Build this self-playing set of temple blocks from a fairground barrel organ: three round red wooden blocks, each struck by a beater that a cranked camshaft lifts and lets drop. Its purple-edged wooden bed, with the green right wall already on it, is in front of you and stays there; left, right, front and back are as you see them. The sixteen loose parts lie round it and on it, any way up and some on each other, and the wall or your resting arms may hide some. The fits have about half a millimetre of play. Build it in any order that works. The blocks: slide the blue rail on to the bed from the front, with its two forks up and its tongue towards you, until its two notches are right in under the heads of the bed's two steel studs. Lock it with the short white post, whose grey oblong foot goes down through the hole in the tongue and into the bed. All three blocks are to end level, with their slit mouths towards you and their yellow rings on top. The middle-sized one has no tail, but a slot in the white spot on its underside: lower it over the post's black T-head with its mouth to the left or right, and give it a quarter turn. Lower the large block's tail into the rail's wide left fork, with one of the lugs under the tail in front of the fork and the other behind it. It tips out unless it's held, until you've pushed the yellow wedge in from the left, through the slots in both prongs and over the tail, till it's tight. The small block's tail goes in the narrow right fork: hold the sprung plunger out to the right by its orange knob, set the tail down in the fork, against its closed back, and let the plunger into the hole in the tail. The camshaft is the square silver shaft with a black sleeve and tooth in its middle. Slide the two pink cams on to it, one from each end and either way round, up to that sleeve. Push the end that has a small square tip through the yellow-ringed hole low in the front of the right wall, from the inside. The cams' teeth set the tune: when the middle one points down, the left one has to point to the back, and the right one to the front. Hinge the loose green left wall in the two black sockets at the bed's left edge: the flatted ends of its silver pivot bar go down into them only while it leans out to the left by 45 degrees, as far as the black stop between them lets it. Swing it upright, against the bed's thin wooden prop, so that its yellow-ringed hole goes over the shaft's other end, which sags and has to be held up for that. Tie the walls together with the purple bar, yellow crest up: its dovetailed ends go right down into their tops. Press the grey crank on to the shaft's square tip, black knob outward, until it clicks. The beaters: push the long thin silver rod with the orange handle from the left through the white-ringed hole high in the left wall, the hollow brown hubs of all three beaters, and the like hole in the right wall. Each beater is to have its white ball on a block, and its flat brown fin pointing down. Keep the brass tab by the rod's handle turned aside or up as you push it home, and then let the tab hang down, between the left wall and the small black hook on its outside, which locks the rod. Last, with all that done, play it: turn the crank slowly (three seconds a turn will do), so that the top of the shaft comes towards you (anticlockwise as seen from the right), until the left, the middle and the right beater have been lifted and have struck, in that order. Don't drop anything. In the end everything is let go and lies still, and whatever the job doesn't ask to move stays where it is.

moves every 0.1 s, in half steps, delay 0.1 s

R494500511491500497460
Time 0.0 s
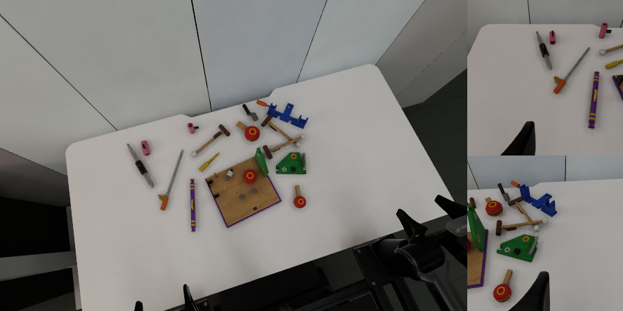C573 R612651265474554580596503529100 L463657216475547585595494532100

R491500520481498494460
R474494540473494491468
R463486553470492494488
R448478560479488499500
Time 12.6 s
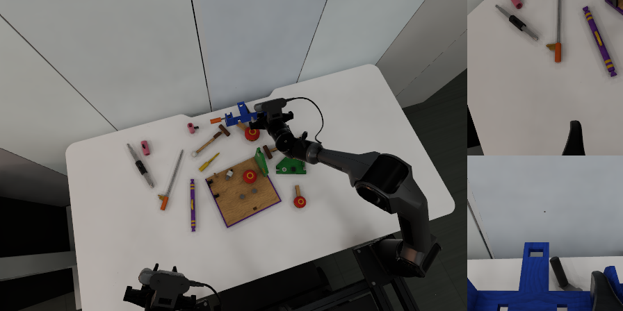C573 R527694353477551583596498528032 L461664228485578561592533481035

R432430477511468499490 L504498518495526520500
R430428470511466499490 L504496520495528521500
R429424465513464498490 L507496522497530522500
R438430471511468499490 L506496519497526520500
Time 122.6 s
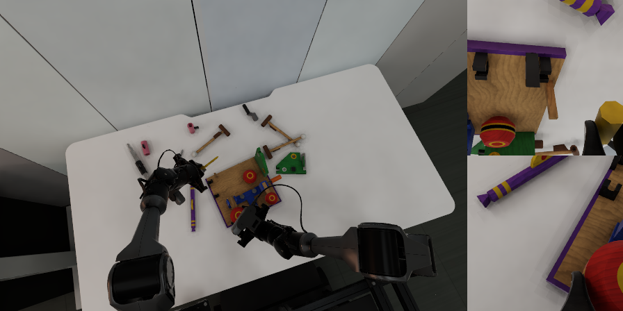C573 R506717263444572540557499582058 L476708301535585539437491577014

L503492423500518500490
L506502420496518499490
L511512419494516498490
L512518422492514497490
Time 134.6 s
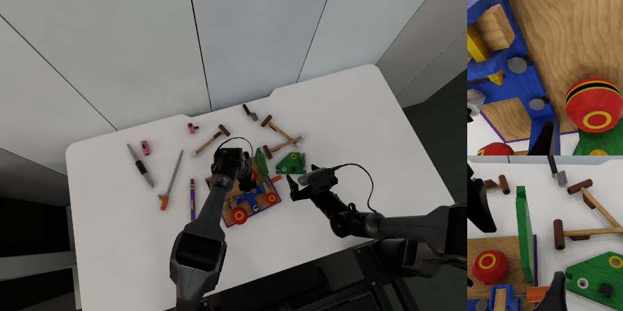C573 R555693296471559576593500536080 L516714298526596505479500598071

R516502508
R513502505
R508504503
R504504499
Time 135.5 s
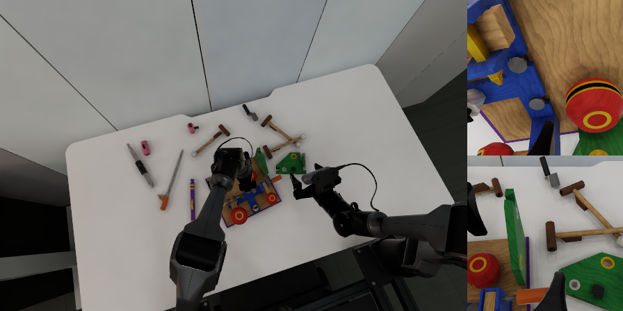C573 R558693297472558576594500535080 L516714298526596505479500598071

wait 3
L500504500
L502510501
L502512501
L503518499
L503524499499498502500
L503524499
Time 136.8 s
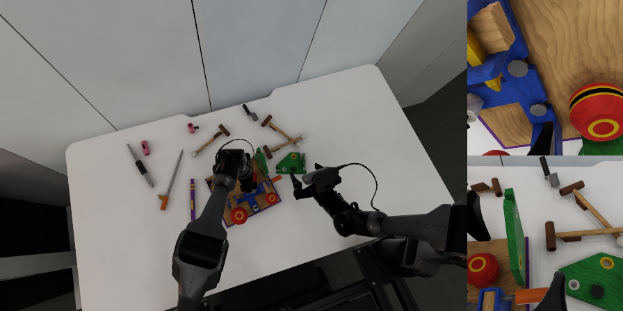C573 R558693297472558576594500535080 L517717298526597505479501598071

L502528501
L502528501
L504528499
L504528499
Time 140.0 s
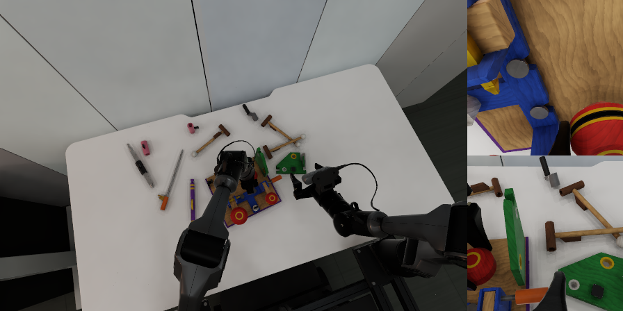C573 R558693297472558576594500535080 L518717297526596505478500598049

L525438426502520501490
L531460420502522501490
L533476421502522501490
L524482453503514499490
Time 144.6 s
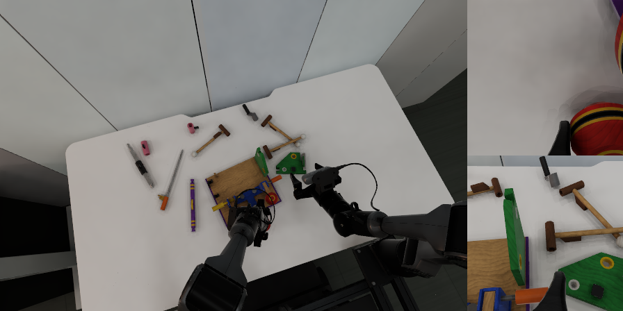C573 R558693297472558576594500535080 L529725256526597497512500599049

L498504495
L498502495
L498502495
L498502495
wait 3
L500500500500500500516
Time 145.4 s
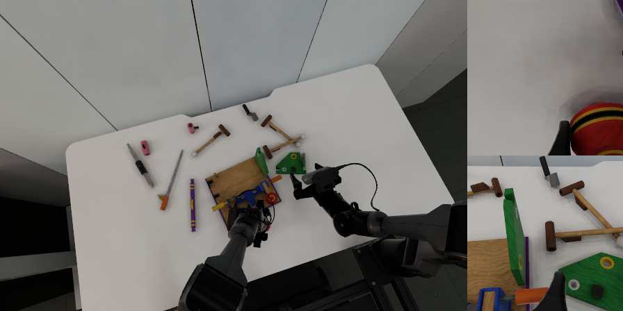C573 R558693297472558576594500535080 L529725256526597497512500599049

L500500500500500500516
L500500500500500500514
hold
hold
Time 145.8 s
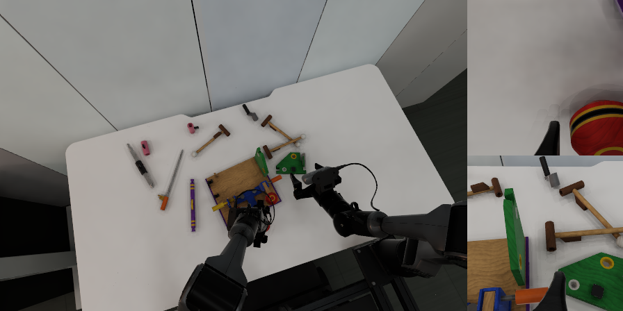C573 R558693297472558576594500535080 L529725256526597497512500599064

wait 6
L497486501
L494472500
R476506490492494504492 L482450502503502499500
R451512481485488507492 L471432505504506499500
R430514470479482512500 L452428505506512500500
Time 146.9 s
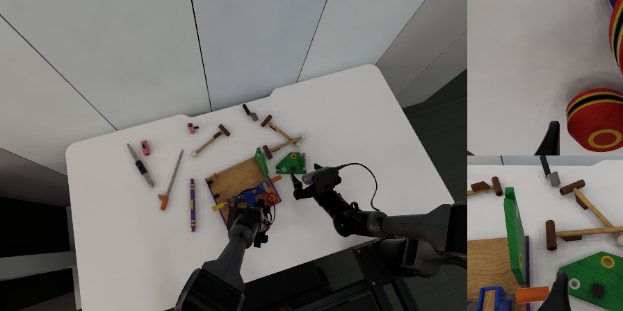C573 R557694296471559575594501535075 L528721256527596498513498599064

R417514463477478513500 L439430507510518501500
R420512462477478513500 L433436505512520502500
R421512458475478511500 L430440500514522503500
R421512454474478508500 L427442496515524505500
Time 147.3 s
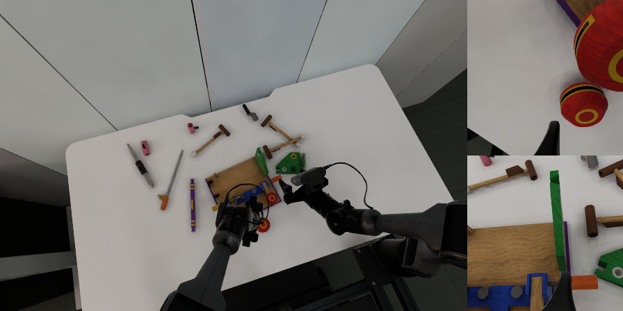C573 R546697292461566564590512543073 L520710258528596502520492598064

R422512450475476506500 L424442493517526506500
R443508462482482504500 L447460495511520506500
R448506461482482502500 L444462490511520506500
R445506456480482502500 L437458485513520506500
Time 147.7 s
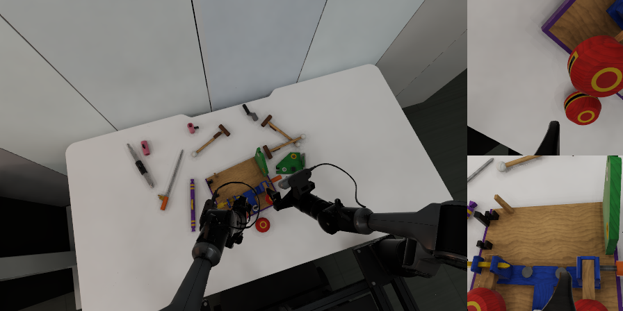C573 R536699286453571552585520549073 L510702257527596507531485594064

R436506446476478502500 L425450483516524508500
R451504458483482501500 L445464488512518508500
R457506458482482498500 L445466481511518510500
R457510452481480494500 L437464474511520510500
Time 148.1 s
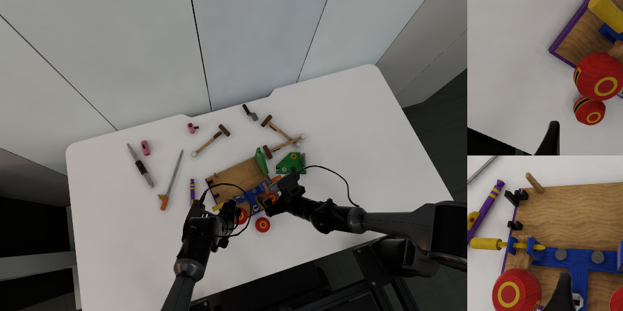C573 R529700279448576539580527554073 L501695255525596512540479589064

R452512443477478492500 L424456470515524511500
R464508456483484494500 L444470477509518510500
R472510457484484490500 L446472473511520512500
R475514456483484488500 L440472465512520515500
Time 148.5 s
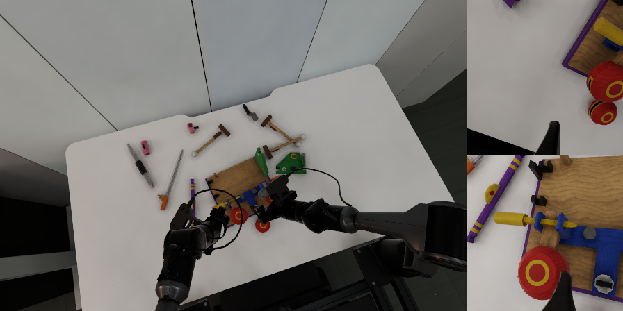C573 R524702273448582526576530558073 L492690251523596516550475583064

R471518448480480485500 L428466457513524517500
R478528440479478476500 L447476469508518513500
R486536436477478467500 L470486481504510508500
R501542441480480459500 L486494491501504504500
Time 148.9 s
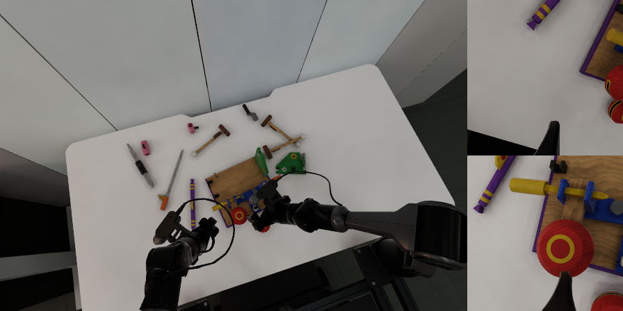C573 R520706265455588512573529562073 L483686246519596519559473576064

R510540451484482459500 L491496497
R512528466489488469500 L492498497
R515522475495490471500 L492498497
R515520482497490472500 L494498498
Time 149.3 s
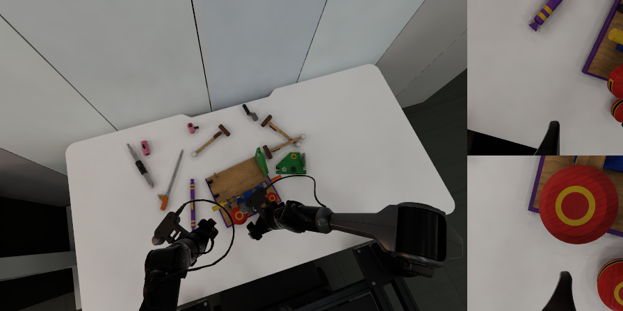C573 R522713258473596501573520565073 L483685245518596519561474575064

R514518484497492472500 L496498499
R511512487499494478500
R511508491500496481500
R511508493502496482500
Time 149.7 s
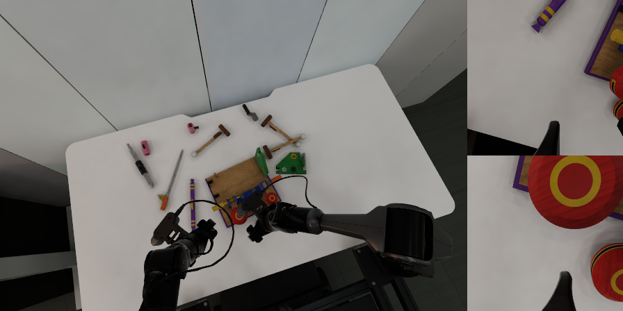C573 R524716256486599499573511567073 L482685245517597519561474575064

R512508496503496480500
R514508496501496479500
R514506496501496479500
R510502497501496485500
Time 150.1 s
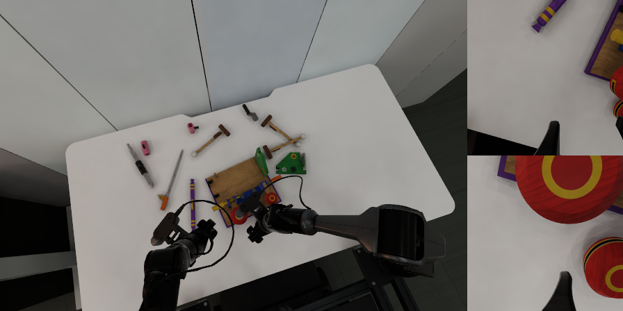C573 R526718256496600499573503569073 L482685245517597519561474575064

R504498495503498492500
R499498496
R497496497
R497496497
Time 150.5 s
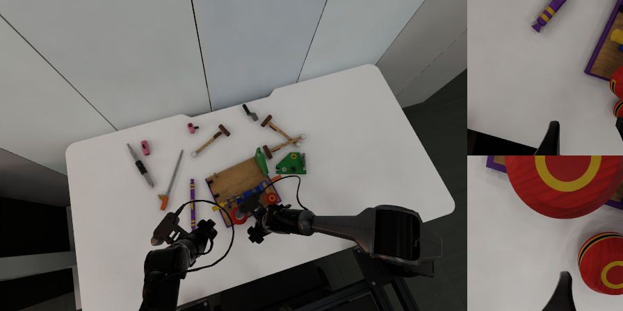C573 R527718256500600500572500569073 L482685245517597519561474575064

R497496497
R499498497
hold
hold
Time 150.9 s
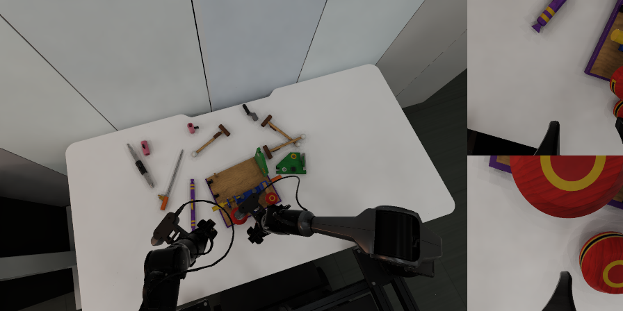C573 R527718256500600500572499569073 L482685245517597519561474575064

hold
R500506500
R500512500
R500514500
R498514499500498500500
R498516499
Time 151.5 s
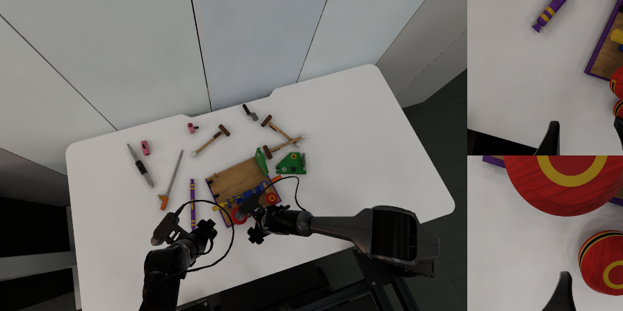C573 R528719256502600500572498570073 L482685245517597519561474575064

R496514501
R493514502
R493516502
R493516502
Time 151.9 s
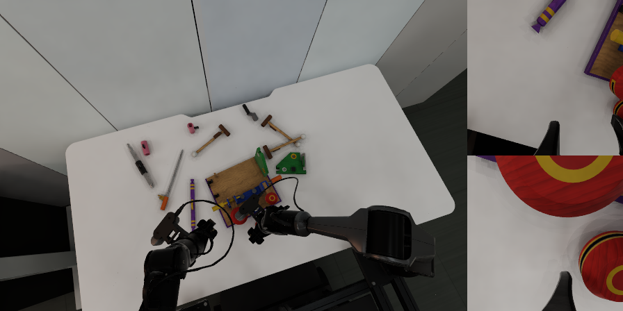C573 R528722255503600500572498570073 L482685245517597519561474575064

R493516502
R493516502
R495516502
R495516502
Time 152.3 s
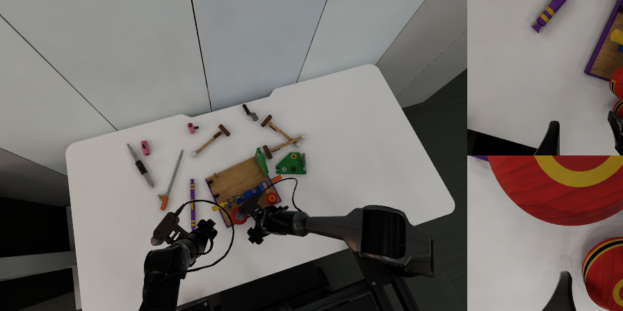C573 R528725256503600500572498570073 L482685245517597519561474575064

R495518502
R495518502
R495512502
R495506502
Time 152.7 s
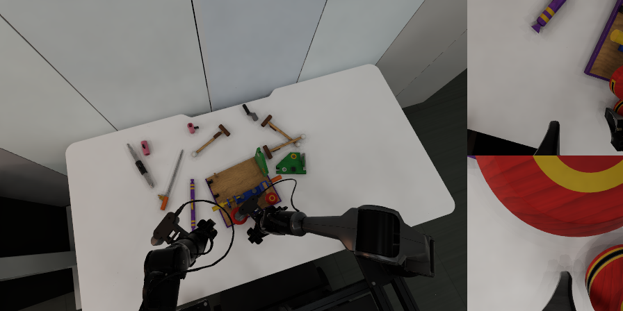C573 R528727256503600500572498570073 L482685245517597519561474575064

R495500502
R495500502
R495500502
R496500501
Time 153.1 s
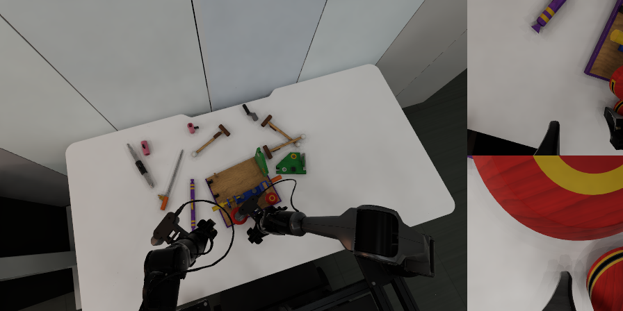C573 R528728256503600500572498570073 L482685245517597519561474575064

hold
hold
hold
R502500501499500502460
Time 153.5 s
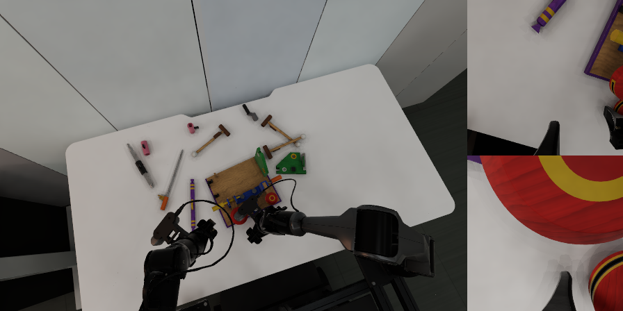C573 R527728256502600500571499570073 L482685245517597519561474575064

R502500501499500502460
R503500499500500500460
R503500497498500499460
R503500499498500499460
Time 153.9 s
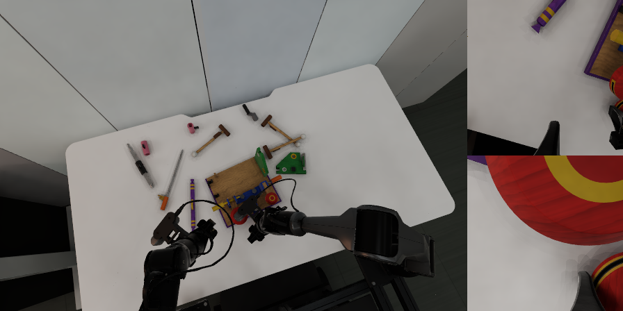C573 R527728256501600501571499571050 L482685245517597519561474575064

R504500499498502499460
R503500497
hold
hold
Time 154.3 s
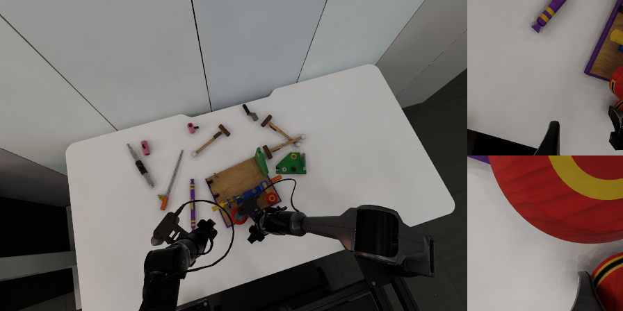C573 R527728256501600500571499571050 L482685245517597519561474575064

hold
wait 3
R500488500
R499474502
R494454504500494500490
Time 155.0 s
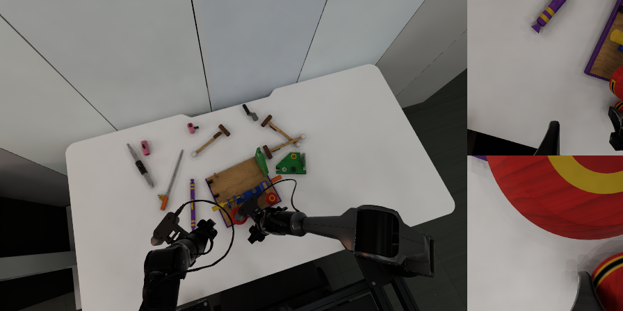C573 R528727255501600500571499571050 L482685245517597519561474575064

R488438511502490501490
R480428527502476501490
R469422542503464503490
R466426556503456503490
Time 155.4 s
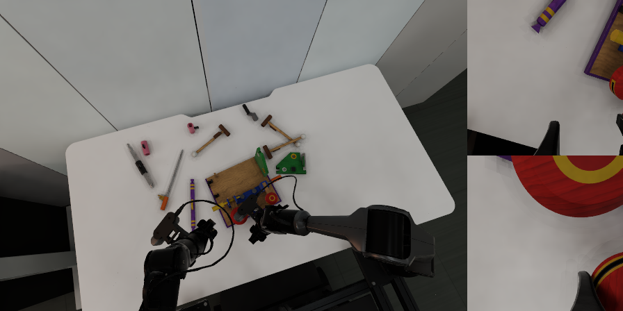C573 R527720256503600499566499575050 L482685245517597519561474575064

R468432563504450501490
R477456556504458501490
R483476543504468501490
R487492532504476501490
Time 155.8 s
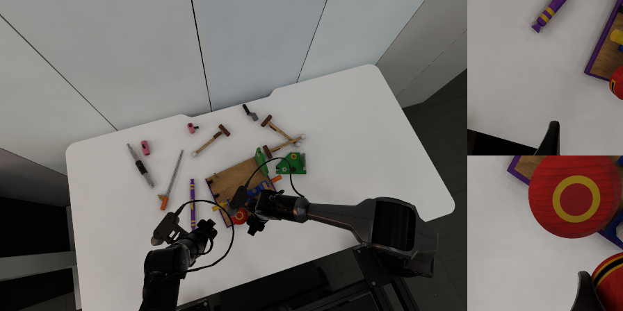C573 R523712264502600499548500588050 L482685245517597519561474575064

R488500528504480499490
R488504528504482499490
R490504528504484499490
R489502526504486501490
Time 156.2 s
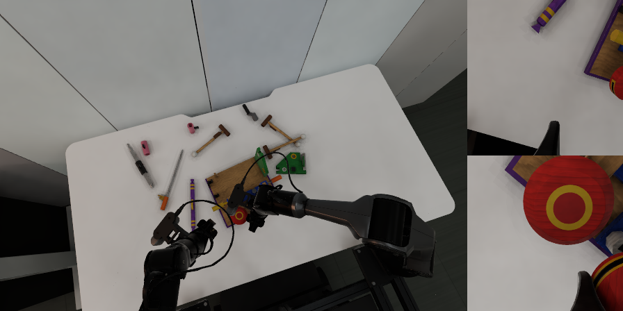C573 R522712267502600499539500592050 L482685245517597519561474575064

R491498520504490501490
R490496516504494501490
R491496514
R492496512
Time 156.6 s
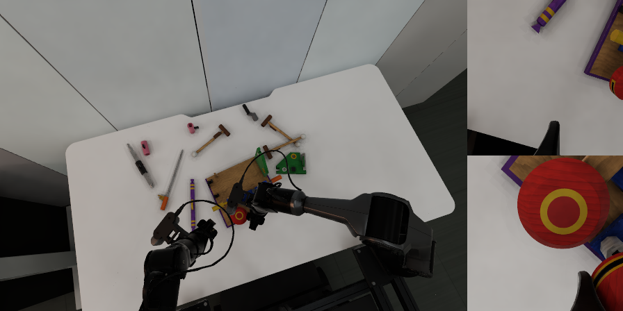C573 R522713268502600500535500594050 L482685245517597519561474575064

R494496513
R494496513
R494498511
R496498507
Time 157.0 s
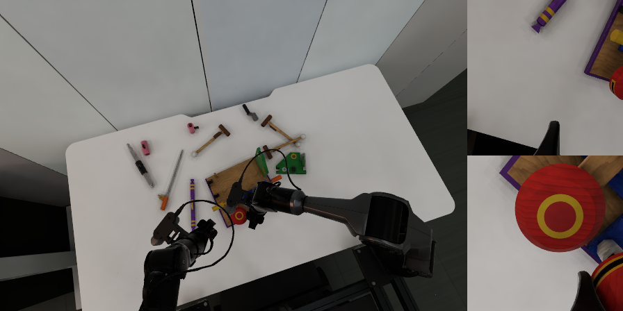C573 R521712269502600501535499594050 L482685245517597519561474575064

hold
hold
hold
hold
